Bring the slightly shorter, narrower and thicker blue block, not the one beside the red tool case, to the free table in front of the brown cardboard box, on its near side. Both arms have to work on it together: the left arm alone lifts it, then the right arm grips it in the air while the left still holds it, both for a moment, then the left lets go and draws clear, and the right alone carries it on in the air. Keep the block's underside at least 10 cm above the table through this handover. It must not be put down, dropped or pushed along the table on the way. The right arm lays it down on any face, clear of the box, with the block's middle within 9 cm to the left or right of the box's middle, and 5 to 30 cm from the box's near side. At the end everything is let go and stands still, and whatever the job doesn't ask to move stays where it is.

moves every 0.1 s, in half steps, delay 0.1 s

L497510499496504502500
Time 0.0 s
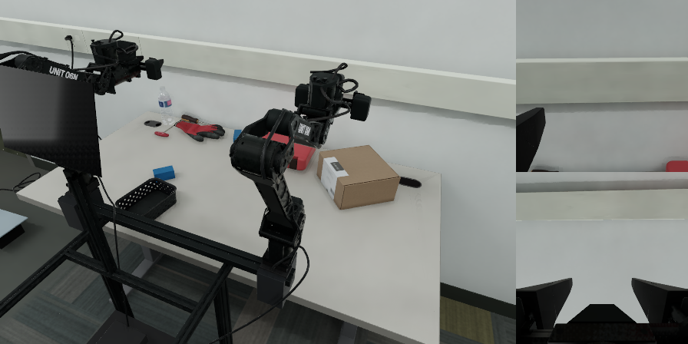C536 R555592472545498589411499545080 L410594542543501590590501457080

L495520498494506505500
L491536495488510508500
L489546494485514511500
L483560492483516512500
L481568491483518512500
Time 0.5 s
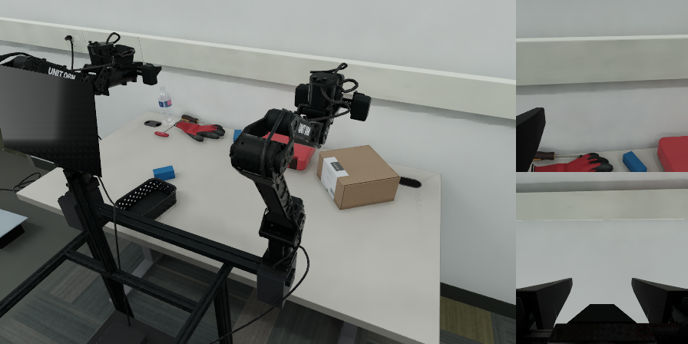C536 R555592472545498589411499545080 L407601542550511586587501450080

L480572489483516512500
L482572490485516511500
L482574490485516511500
L482574490483518512500
L482572490483518512500
